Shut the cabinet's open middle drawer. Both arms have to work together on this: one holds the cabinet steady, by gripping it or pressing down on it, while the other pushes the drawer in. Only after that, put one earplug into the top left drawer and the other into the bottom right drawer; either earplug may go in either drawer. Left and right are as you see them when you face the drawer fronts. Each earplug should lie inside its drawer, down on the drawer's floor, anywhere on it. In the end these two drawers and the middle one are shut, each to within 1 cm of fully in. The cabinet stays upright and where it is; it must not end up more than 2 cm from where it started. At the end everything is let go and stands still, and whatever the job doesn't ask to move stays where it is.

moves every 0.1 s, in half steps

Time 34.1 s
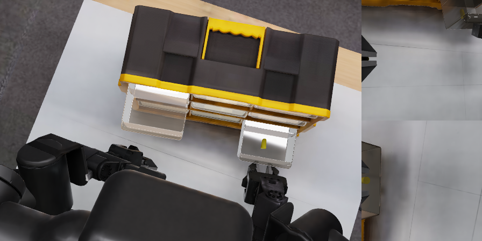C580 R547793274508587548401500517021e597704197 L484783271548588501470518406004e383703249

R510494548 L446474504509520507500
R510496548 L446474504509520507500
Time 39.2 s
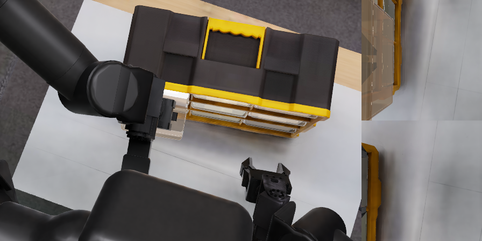C580 R547787274509587549402500517059e598702195 L490754296507599510402505518014e426646318

L500502500500500500512
hold
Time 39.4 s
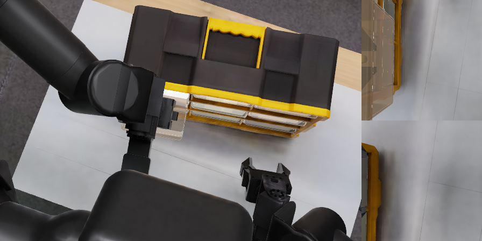C580 R547787274509587549402500517059e598702195 L490754296507599510402505518020e426646319

hold
hold
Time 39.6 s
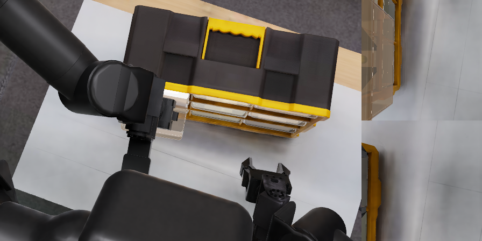C580 R547787274509587549402500517059e598702195 L490754296507599510402505518021e426645318

hold
L497460497
L495420493
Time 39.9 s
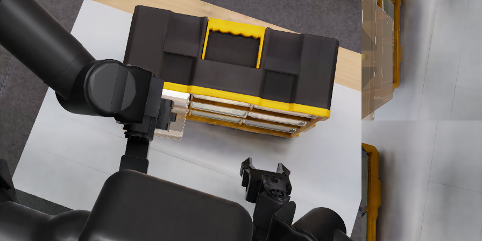C580 R547787274509587549402500517059e598702195 L489750294506599509402504518021e424643318

L500400496499500492500
L502400495499502485500
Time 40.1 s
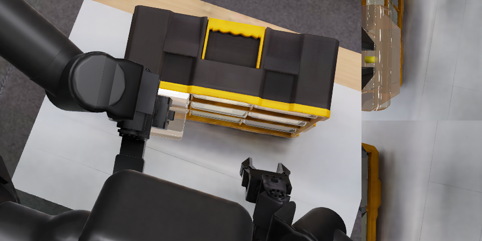C580 R547787274509587549402500517059e598702195 L489740293509599508402508519021e418638315

L497428475501500485500
L494454451501500487500
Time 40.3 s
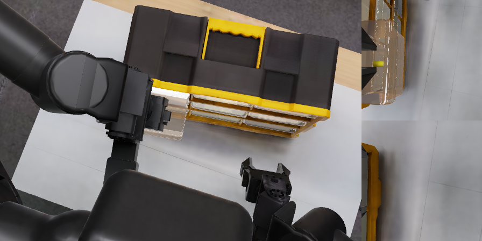C580 R547787274509587549402500517059e598702195 L489733290515599508403513518021e412635313

L491474450498502490500
L491498450498502490500
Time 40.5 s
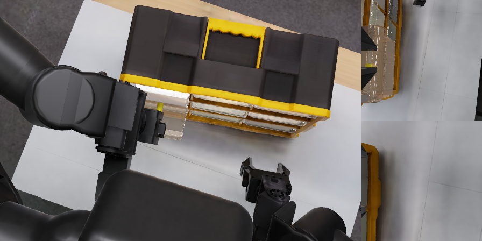C580 R547787274509587549402500517059e598702195 L488731285519598508403517519021e410636313

L491518443498500488500
L486522441495502491500e498536507
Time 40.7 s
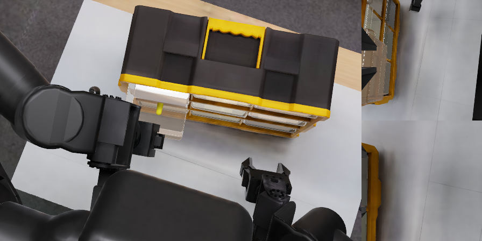C580 R547787274509587549402500517059e598702195 L488733280524597508404522520021e411638313

L491542471495502493500e498542505
L497564497495500493500
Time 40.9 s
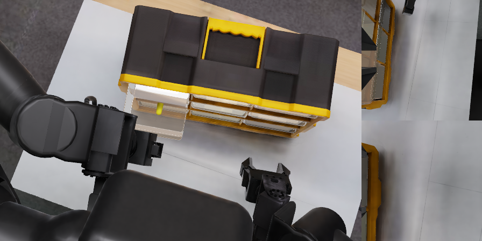C580 R547787274509587549402500517059e598702195 L488735277527596506405525520021e410642314

L495564504496500495500
L498536522506500498500
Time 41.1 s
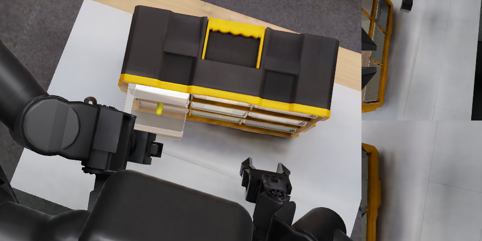C580 R547787274509587549402500517059e598702195 L488743279529595506406528520021e411645314

L504512544515500499500
L508502555516500498500
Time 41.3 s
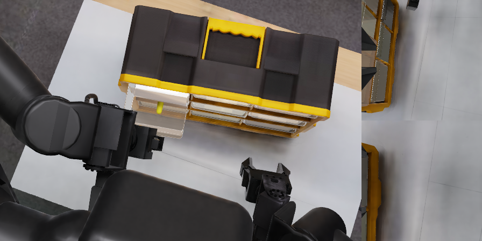C580 R547787274509587549402500517059e598702195 L488744283530595511406527522021e412645315

L508502559516498498500e492498497
L510502558518498497500e492502497
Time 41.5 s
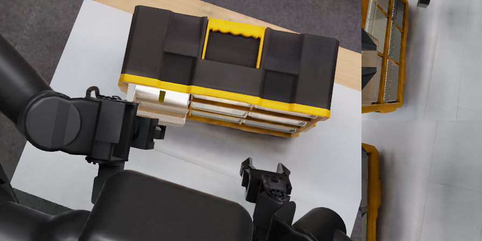C580 R547787274509587549402500517059e598702195 L489744289531594517407527524021e411645314

L508502555516498496500
L508502555516500496500
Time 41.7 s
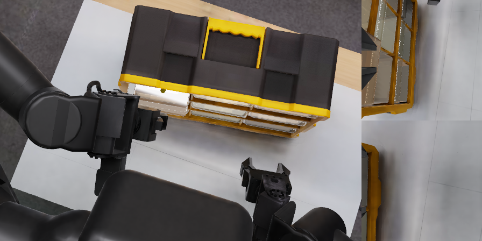C580 R547787274509587549402500517059e598702195 L490744294532592522407527525021e411645314

L510500558518500497500
L508500548511500500500
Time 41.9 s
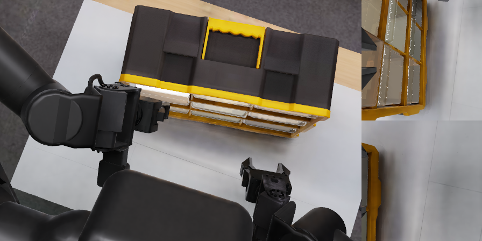C580 R547787274509587549402500517059e598702195 L491744299533591526407526526021e412644315

L504500537
L491496499502502499539
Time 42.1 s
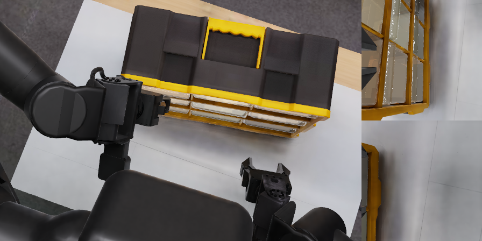C580 R547787274509587549402500517059e598702195 L491744302533590527407526527027e412643314

L476494460502506499539
L467498442498508501526
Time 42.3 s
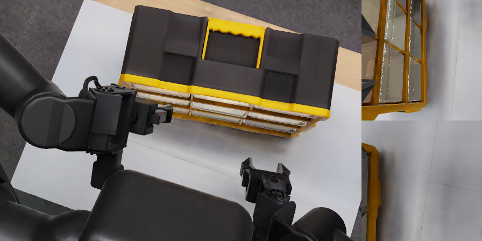C580 R547787274509587549402500517059e598702195 L489744296534590526408526530054e410643313

L452496465498516501509e445488474
L443494485500520500500e423468457
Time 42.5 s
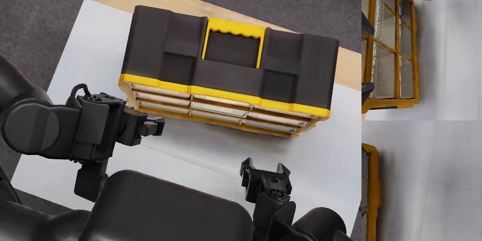C580 R547787274509587549402500517059e598702195 L484743293536590523411526537059e404642311

L446492499502516499500
L468494501501510502500
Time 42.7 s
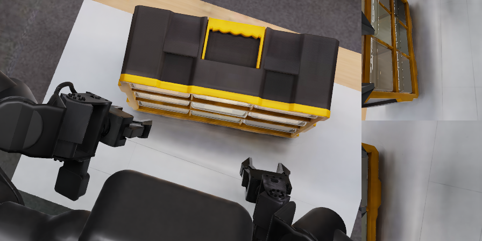C580 R547787274509587549402500517059e598702195 L479743292537590521413526542059e399638307

L474496504501508502500
L473496502502512499500e465482471
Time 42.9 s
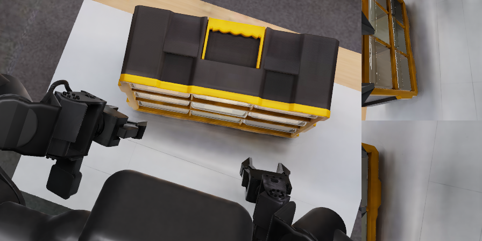C580 R547787274509587549402500517059e598702195 L477743291538590519415526546059e396636305

L472496504502510499500e464484469
L479496506502506499500
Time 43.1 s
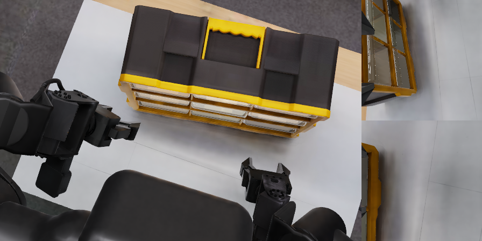C580 R547787274509587549402500517059e598702195 L474742291539590518417526549059e393634302

L483496506503504501500
L486496503500504500500
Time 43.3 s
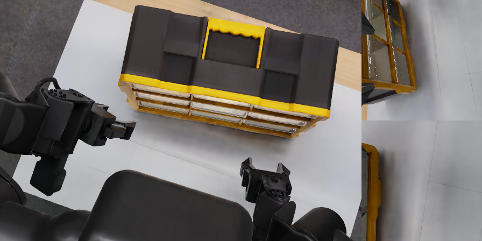C580 R547787274509587549402500517059e598702195 L472742292539590517418526550059e392633300

L488496502500506500500
L486498503503506501500
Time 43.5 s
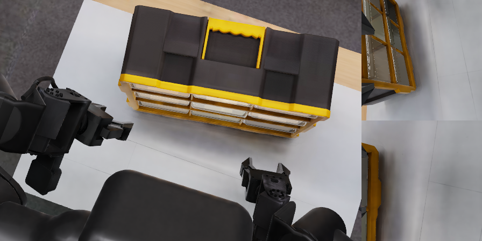C580 R547787274509587549402500517059e598702195 L471742291539590516419526552059e391631299

L486498503502506499500e480494482
L490498502e481500484
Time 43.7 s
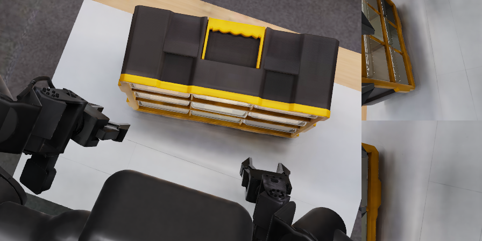C580 R547787274509587549402500517059e598702195 L470742291540590516420526554059e390631298

L497498508
L500498504
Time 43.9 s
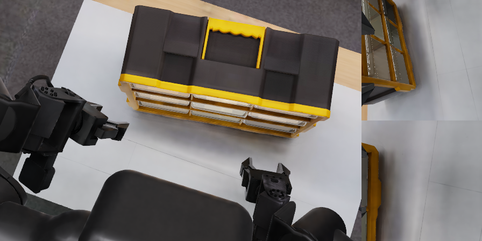C580 R547787274509587549402500517059e598702195 L469742292540590516420526554059e389631297

hold
hold
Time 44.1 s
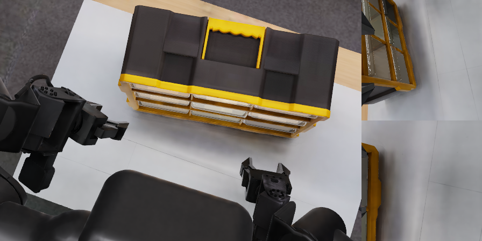C580 R547787274509587549402500517059e598702195 L469742292540590516420526554059e389630297

hold
hold
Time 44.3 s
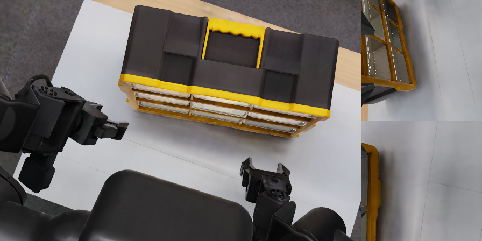C580 R547787274509587549402500517059e598702195 L469742292540590516420526554059e389630297

hold
hold
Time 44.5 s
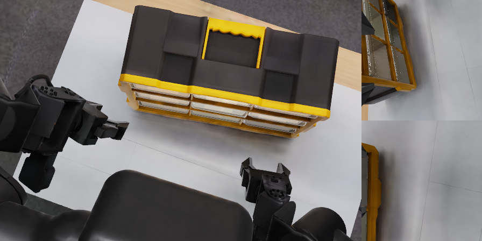C580 R547787274509587549402500517059e598702195 L469741292540590516420526554059e389630297

hold
hold
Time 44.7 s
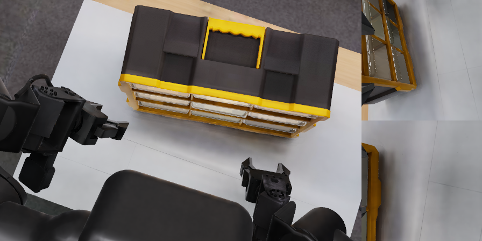C580 R547787274509587549402500517059e598702195 L469741292540590516420526554059e389630297

hold
hold
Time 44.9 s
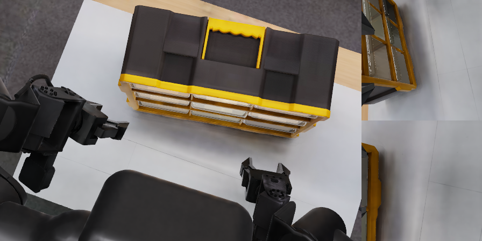C580 R547787274509587549402500517059e598702195 L469741292540590516420526554059e389630297

hold
hold
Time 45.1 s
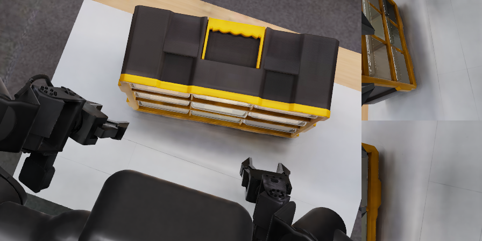C580 R547787274509587549402500517059e598702195 L469741292540590516420526554059e389630297

done
